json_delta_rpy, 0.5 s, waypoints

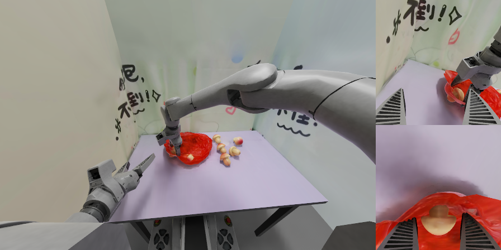R 397 117 42, 20 3 -98, 83 53 19, 88. L 214 248 178, 94 -3 -35, 9 -94 32, 119. Base. Camera -116 28 583, 84 0 -54, 0 -100 -1

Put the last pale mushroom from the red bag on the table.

{"right": {"position": {"x": 0.9, "y": -0.8, "z": -5.0}, "rotation": {"roll": 0.0, "pitch": 0.2, "yaw": -0.5}, "grip": 0.22}, "left": {"position": {"x": 0.1, "y": 0.0, "z": -0.1}}, "base": {"forward": -0.1, "left": -0.1, "turn_left": 0.0}}
